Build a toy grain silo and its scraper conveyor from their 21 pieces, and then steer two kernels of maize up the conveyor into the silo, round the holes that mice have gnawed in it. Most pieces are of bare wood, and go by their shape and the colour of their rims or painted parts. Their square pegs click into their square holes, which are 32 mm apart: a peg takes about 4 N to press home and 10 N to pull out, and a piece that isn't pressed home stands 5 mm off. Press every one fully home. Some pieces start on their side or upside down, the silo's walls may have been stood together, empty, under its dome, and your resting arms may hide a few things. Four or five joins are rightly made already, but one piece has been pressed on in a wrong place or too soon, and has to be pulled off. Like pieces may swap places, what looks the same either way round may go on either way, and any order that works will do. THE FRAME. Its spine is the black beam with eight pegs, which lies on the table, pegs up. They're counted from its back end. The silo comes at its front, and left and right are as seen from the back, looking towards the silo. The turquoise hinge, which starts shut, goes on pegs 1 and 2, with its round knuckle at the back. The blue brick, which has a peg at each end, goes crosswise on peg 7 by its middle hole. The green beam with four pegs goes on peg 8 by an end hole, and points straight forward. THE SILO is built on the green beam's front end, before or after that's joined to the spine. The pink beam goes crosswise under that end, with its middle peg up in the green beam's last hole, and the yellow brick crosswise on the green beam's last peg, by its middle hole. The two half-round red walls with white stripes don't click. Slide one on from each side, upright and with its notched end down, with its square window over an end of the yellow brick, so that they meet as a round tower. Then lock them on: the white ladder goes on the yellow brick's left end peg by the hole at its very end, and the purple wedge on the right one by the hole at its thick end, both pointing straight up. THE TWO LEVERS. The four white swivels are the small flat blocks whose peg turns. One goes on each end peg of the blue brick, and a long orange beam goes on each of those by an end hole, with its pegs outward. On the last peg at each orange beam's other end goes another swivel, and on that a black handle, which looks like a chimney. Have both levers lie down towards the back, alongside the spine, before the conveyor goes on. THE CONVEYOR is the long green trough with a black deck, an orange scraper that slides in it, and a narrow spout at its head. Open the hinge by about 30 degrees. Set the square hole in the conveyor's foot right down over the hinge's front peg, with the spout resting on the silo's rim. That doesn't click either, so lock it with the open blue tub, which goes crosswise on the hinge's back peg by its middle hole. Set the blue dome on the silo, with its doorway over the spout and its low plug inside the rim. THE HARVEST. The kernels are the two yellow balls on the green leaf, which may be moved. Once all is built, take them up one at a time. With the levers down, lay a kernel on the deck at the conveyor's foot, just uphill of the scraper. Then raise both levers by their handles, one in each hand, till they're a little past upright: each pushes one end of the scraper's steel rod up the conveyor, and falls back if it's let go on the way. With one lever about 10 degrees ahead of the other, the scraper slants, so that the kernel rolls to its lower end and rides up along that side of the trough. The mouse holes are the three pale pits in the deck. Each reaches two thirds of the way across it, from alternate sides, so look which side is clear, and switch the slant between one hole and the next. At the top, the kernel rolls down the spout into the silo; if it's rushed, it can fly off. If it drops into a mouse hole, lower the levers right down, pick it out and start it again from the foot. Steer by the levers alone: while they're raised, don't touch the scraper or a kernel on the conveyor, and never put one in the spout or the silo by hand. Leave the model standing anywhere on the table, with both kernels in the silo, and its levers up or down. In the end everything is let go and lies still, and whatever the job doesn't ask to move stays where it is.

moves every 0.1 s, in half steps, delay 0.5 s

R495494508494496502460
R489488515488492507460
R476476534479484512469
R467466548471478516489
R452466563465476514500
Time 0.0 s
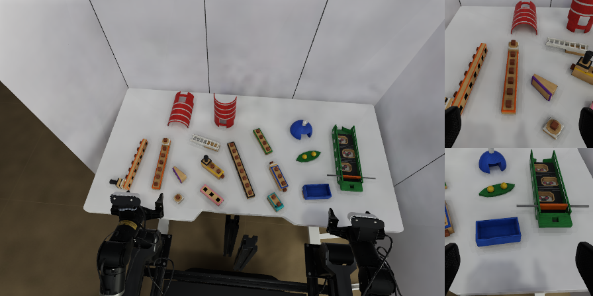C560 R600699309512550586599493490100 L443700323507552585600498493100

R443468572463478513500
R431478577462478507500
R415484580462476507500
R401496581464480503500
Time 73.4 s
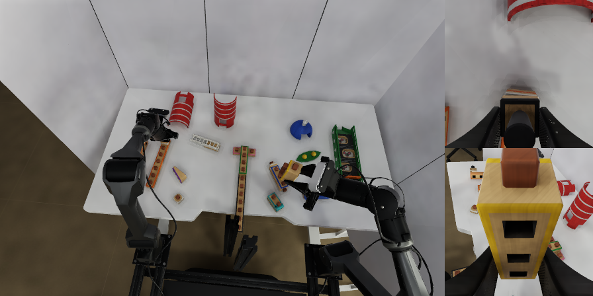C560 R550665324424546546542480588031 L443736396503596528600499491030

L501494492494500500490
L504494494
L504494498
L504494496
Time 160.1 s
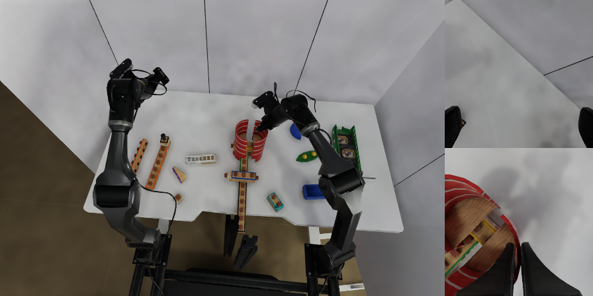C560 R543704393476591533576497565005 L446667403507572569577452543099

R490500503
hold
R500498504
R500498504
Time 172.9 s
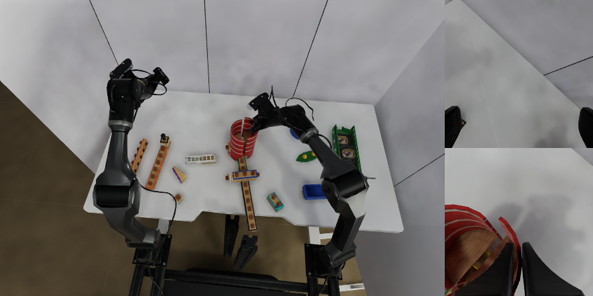C560 R533706398458578546572498570006 L446667403507572569577452543099

R500504498
hold
hold
R496502498498498500494
R494502496496496500494
R492502495496494500494
R492502495496492500494
R494502494498494500494
R496502496
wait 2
R496502496
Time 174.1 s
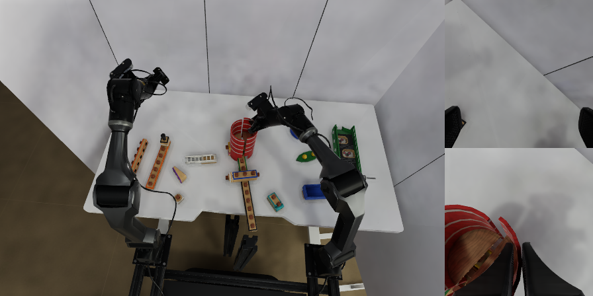C560 R532706397457579544569498572006 L446667403507572569577452543099

R493502492
R493500492
R494502494
R494502494
R496502494
R496502494
R496502494
R498502496
R498502496
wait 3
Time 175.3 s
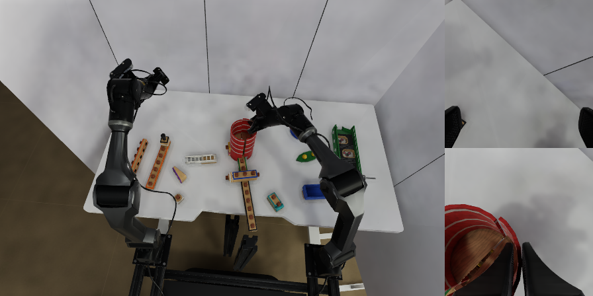C560 R531706397456579543568498573006 L446667403507572569577452543099

hold
hold
hold
R498502500
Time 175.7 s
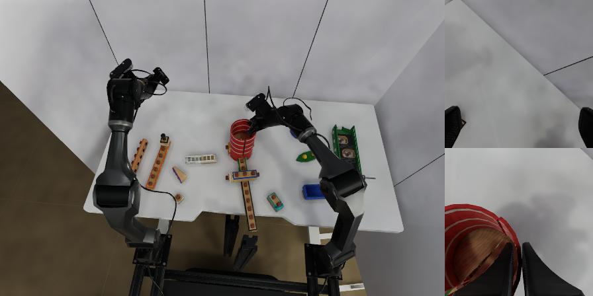C560 R531706396456579543568498573006 L446667403507572569577452543099

R494500500
R492502501
R488500499
R488500501
R490500501
R490500501
R490500501
R490500501
R490500501
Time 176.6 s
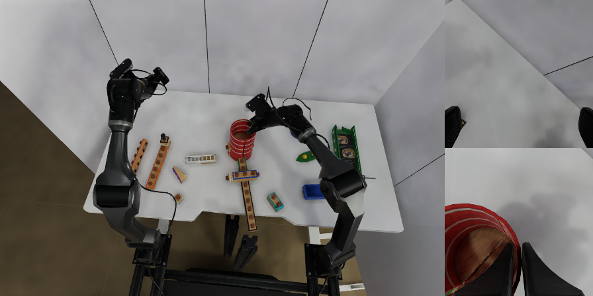C560 R531706396457579543569498573006 L446666403507572569577452543099

R492500501
R494500502
hold
hold
hold
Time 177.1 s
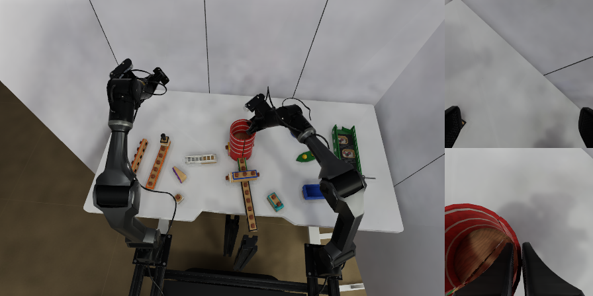C560 R530706396457579543569498573006 L446666403507572569577452543099

hold
hold
L522512496495500490460
L544526493493502480460
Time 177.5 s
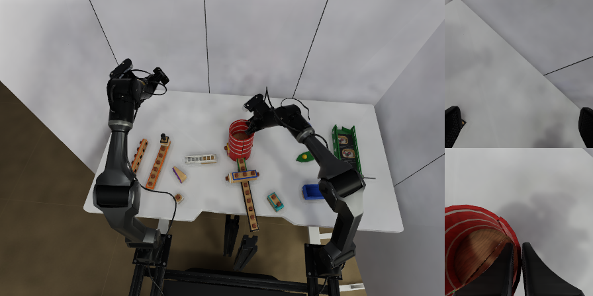C560 R529706396456579543568498573006 L446666403507572569577452543099

L583550480481502461470
L620570472474502446490
L643576458467500436500
L651578449463496432500
L650578435455492433500
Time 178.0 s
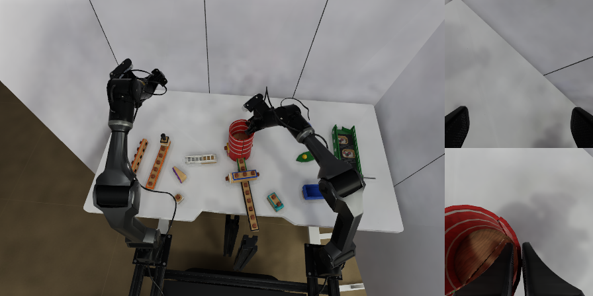C560 R529706396456579543568498573006 L449669402510574567574450545062

L645578428451490433500
L637580418445484436500
L628582411442480438500
L616590404438474444500
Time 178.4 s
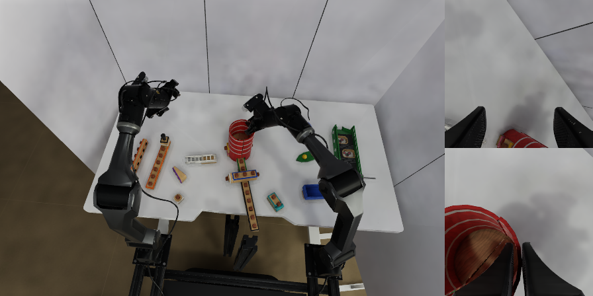C560 R529706396456579543568498573006 L467680396531578555558439555056

L603596401434472448500
L585606398433466457500
L571612395433462463500
L559618402438458474500
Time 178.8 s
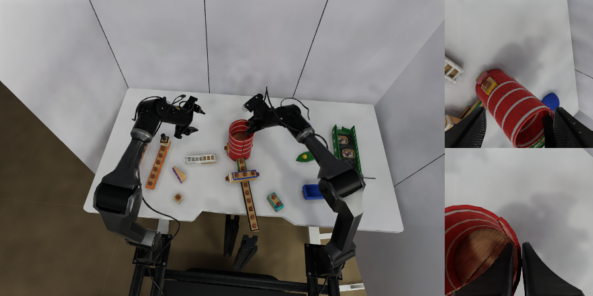C560 R529706396456579543568498573006 L489694383554577535532444576056

L552620410440458480500
L544598439457468489500
L540584463472478496500
L525552484486488499500
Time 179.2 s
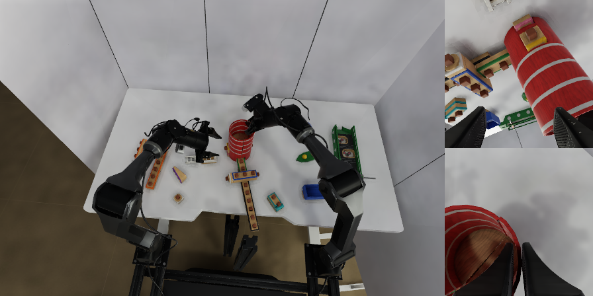C560 R529706396456579543568498573006 L503711366567572517506472596056

L511532491494494500500
L504518494
L501514492
L501514490
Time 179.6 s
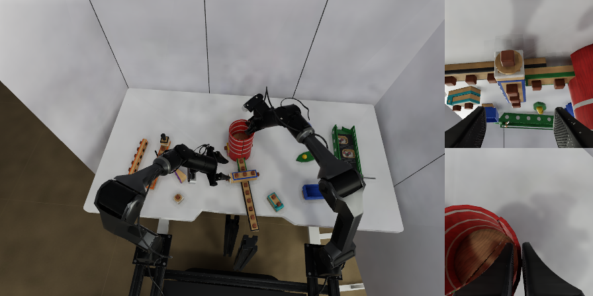C560 R529706396456579543568498573006 L511728355570571512485497599056

L501514490
L501512492
L500508496
L500504498
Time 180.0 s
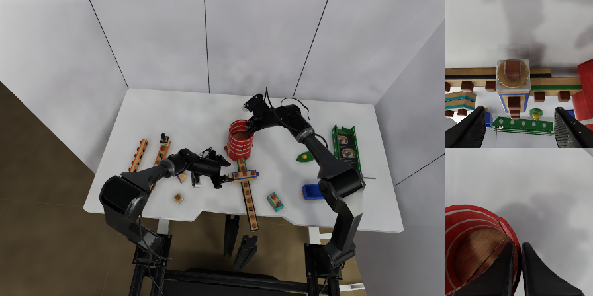C560 R529706396456579542568498573006 L512729355570570514483497598056

hold
hold
hold
L512512501
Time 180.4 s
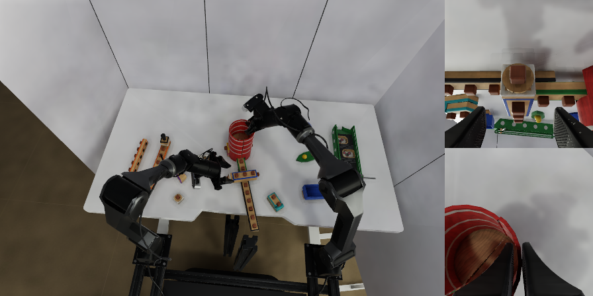C560 R529706396456579542568498573006 L512731354569571513483499599056

L524524504
L532530506
L535530508
L531520510
L527512510
L517502511
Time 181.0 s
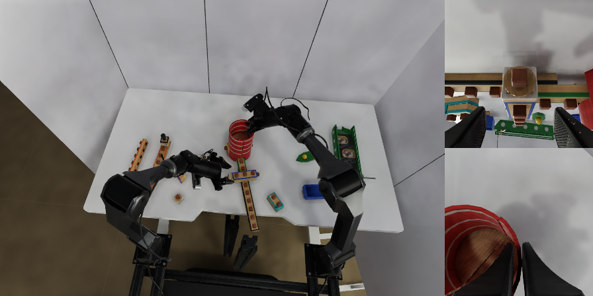C560 R529706396456579542568498573006 L514734354569572512483500599056

L511498509
L507494508
L507492508
L507492508502500498460
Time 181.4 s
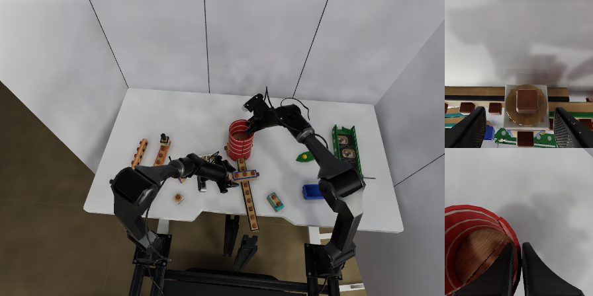C560 R529706396456579542568498573006 L518738354568572512483500599056

L505492508502500498460
L504494506500500498460
L502496502500502498470
L502496502500502500470
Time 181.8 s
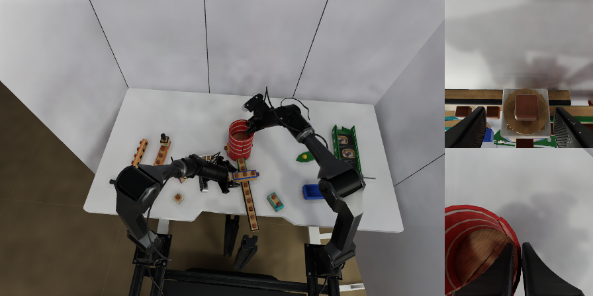C560 R529706396456579542568498573006 L518739354568572512483500599056

L502496500500502500470
L502496500
L502496500
L502496500
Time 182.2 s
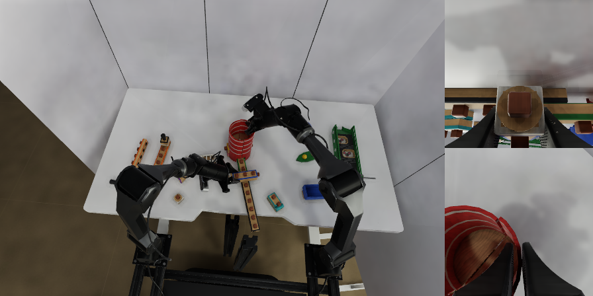C560 R529706396456579542568498573006 L519739355569572512483499599031

hold
hold
hold
hold
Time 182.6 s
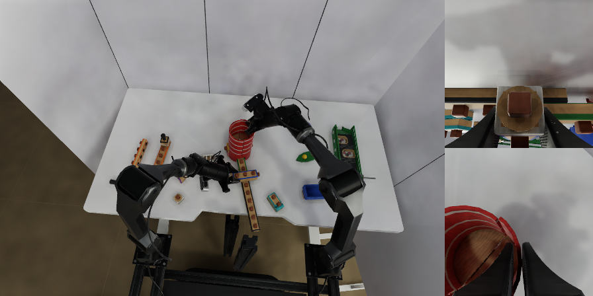C560 R529706396456579542568499573006 L519739355568572512483499599031

hold
R502500500 L500498500
R504500500500502502494 L498498500500504498490
R508500499498506502494 L494498500500510498490
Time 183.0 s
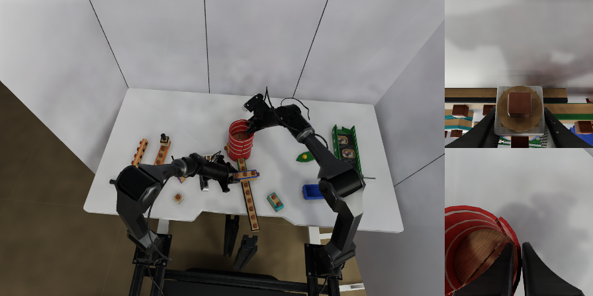C560 R529706396456579542568499573006 L519739355568572512483499599031

R512500499498510502494 L490500503502514500490
R516500499500516502494 L488500503502518502490
R520500497500520502494 L486502501502522502490
R520502495500520500494 L486500501502524500490
R520502493498520500494 L488500499502524500490
R517502491498520498494 L490500499502524500490
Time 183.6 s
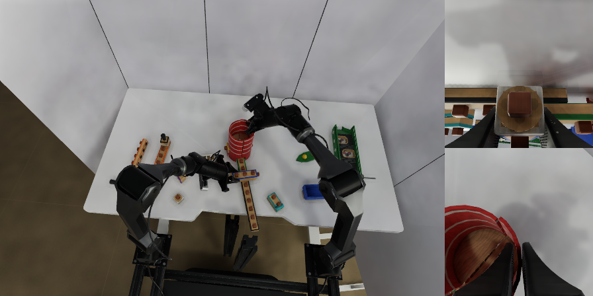C560 R530706396456579543570499572006 L518738355569571509487501599031

R517500489500518498494 L492500497502522500490
R515500489500514498494 L496500494502520500490
R513500489500510498494 L497500492502516500490
R509500489 L501500490502512498490
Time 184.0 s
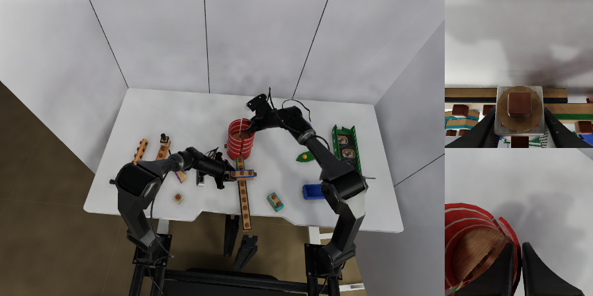C560 R531706397459578547576501565006 L515738357570572503495501600031

R505500488 L499500490500508498490
R505500490 L499500492
R505500490 L501500490
R505500492 L501500492
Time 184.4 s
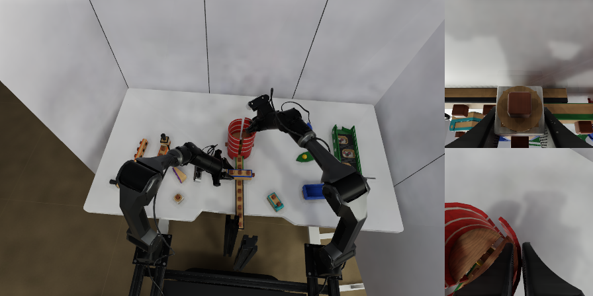C560 R533706397463578551582501557006 L514738358569572497504500600031

R506500494 L500500494
R504500496 L500500496
R504500498
hold
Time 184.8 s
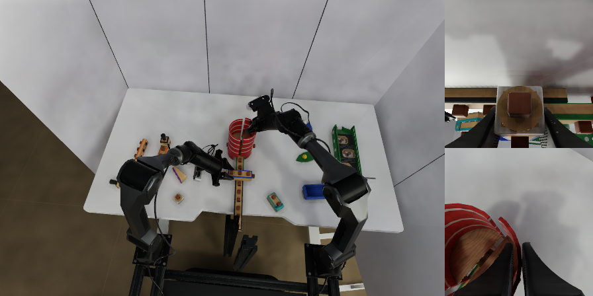C560 R533706396464578551582501557006 L514738357570571495507500600031

hold
R502500500500500498518
R502500500500500498518
R502498500500500500513
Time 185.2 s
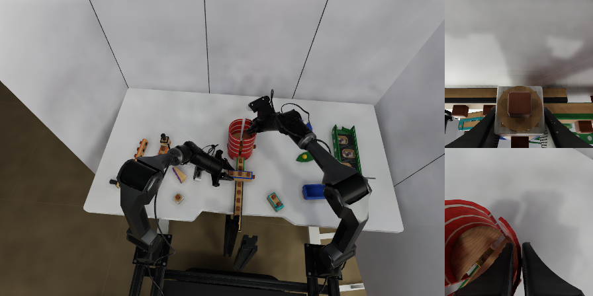C560 R533706395464578551582500557008 L514738357570571495508500600031

R495478514508500505500
R493468519511502507500
R493468519511502507500
R503458508510502505500
R512452493508500503500
R520434471
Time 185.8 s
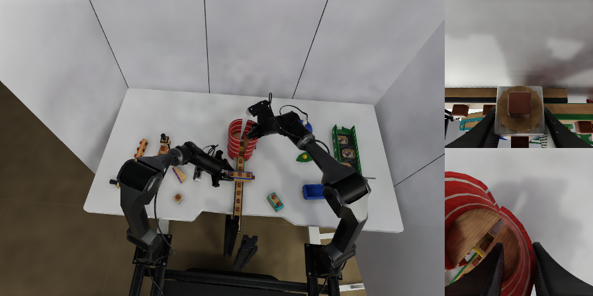C560 R535710392467583546582501558022 L514738356570571494508500600031

R527416452
R487422429490500497506
R442434416481500491506
R400470421481502487500
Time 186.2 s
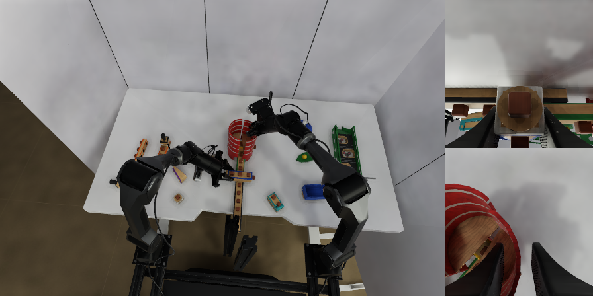C560 R534707393466580549582500557022 L514738356570571494508500600031

R383504432481506485500
R413542464485508487500
R447558490489508489500
R482542501493504492500
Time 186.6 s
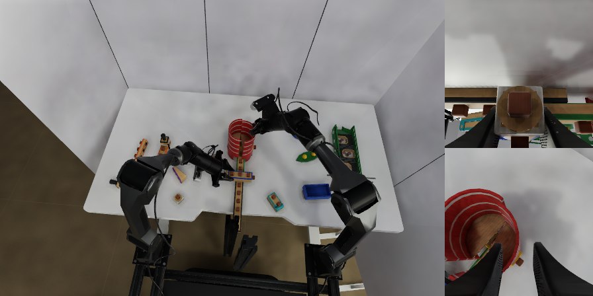C560 R533693385465581548582501558028 L514738356570571494508500600031

R498520506
R502502504
R504498504
R504500502
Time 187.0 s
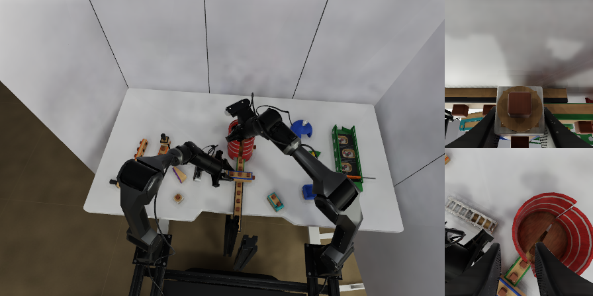C560 R515695377471586542582500557028 L514738356570571494508500600031

R504500502
hold
hold
R504502500
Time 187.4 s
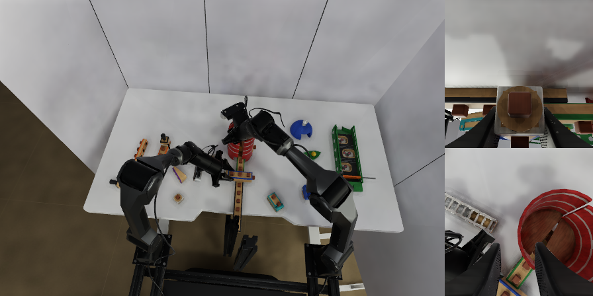C560 R514698378472587541583500556028 L514738356570571494508500600031

R502504498
hold
hold
hold
R497516508502502500500
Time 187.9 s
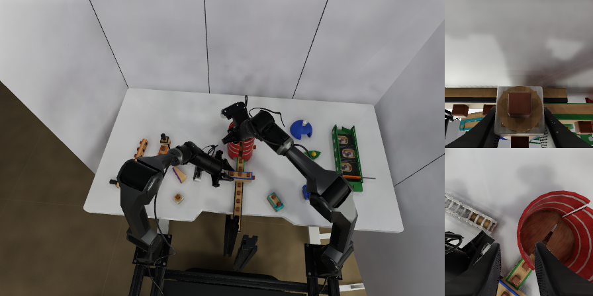C560 R514697378472587542583499556028 L514738356570571494508500600031

R491528517
R486538523502504500500
R482542525
R483534521504504500500
R487526517
R491514513
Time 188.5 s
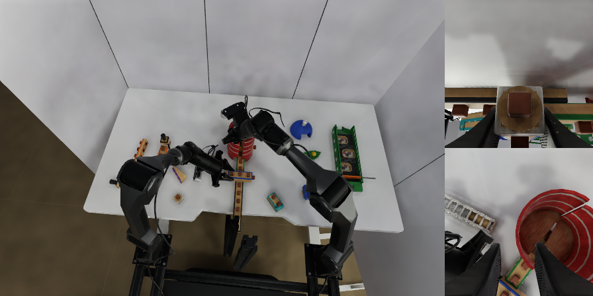C560 R515699378474587542583499555028 L514738356570571494508500600031

R492506507
R494502502
R494500502
R494500502502498504471
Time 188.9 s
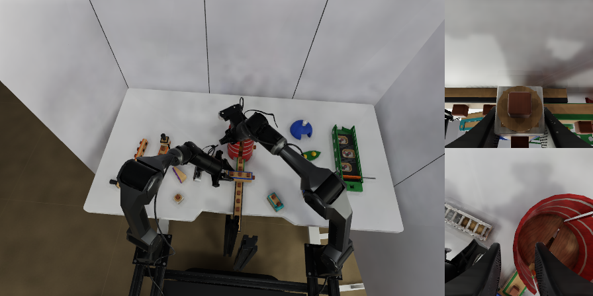C560 R513705382476587543585497553028 L514738356570571494508500600031

R494500502502498504471
R496500502502498502485
R498498500502500502495
R498498500500500502495
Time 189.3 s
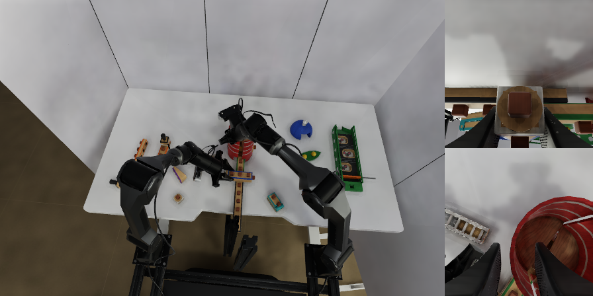C560 R513706382476587543585497553028 L514738356570571494508500600031

R498498500500500502495
hold
hold
hold
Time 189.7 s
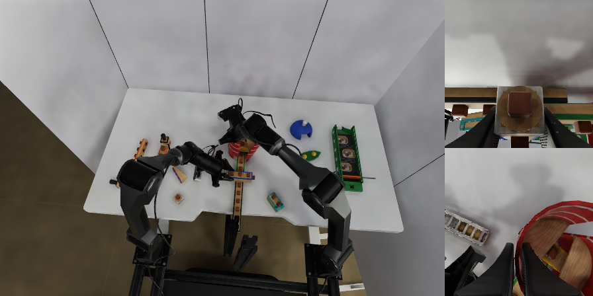C560 R512706383475586544585497553005 L514738356570571494508500600031

hold
hold
hold
hold
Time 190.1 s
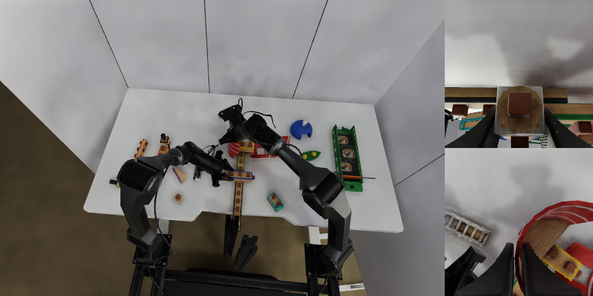C560 R512706383475586544585498553006 L514738356570571494508500600031

R500498496498494498495
R502498494496488496495
R501498490494484496495
R503498490494482494495
R506500494496488494495
R506500498498492496495
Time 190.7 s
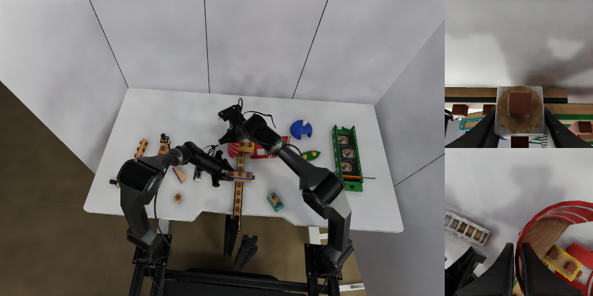C560 R512706383475586544585498553006 L514738356570571494508500600031

R506500500
R506500500
R504500500
R504500500
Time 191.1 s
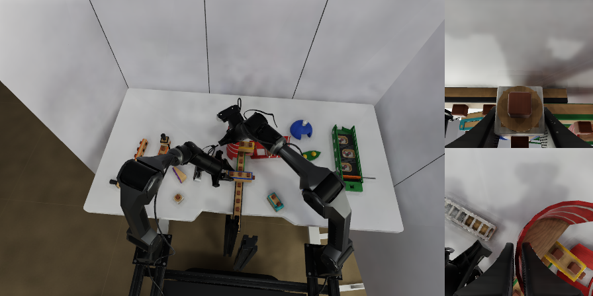C560 R511706381471587539580499560006 L514738356570571494508500600031

R504500500
hold
hold
hold
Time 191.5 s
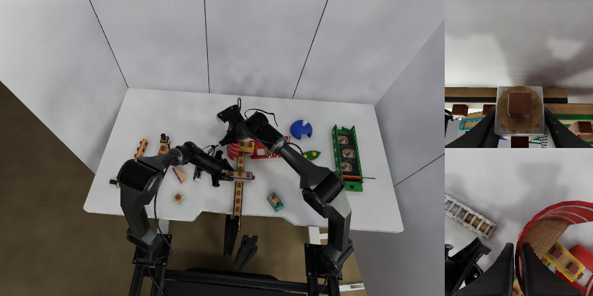C560 R512706381471588539579499561006 L514738356570571494508500600031

hold
hold
R502502502498504498495
R506504506498506498495
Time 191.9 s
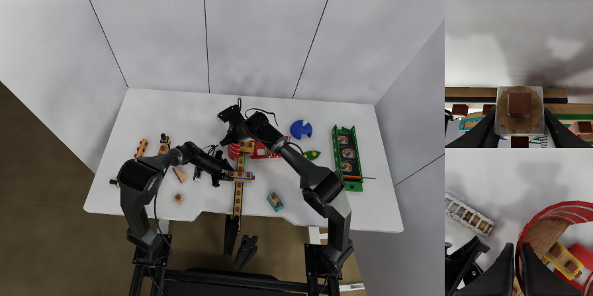C560 R512706381472588538579498562006 L514738356570571494508500600031

R506504504
R504502504
hold
hold
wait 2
